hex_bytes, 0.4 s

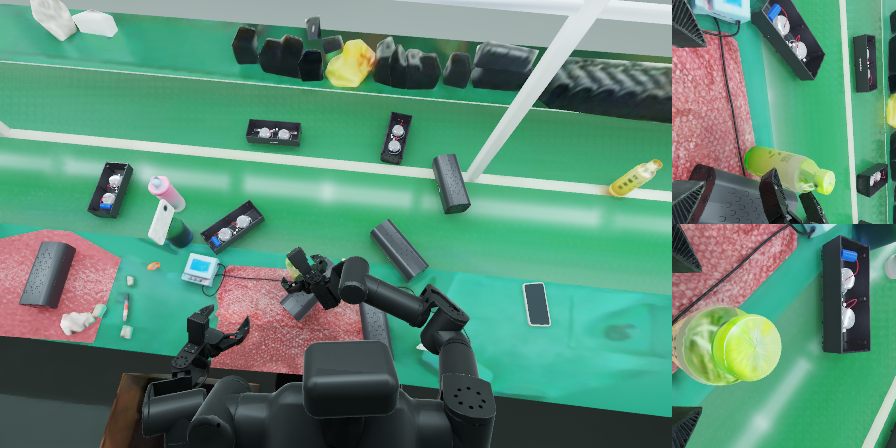R -128 1161 344, -41 77 49, 77 1 64, 108. L -306 1078 189, 27 61 75, 95 -4 -31, 108. Camera 1280, 0 92 40, 100 0 0

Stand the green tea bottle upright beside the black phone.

8127FA8977F18117F85E1800800800800800800000
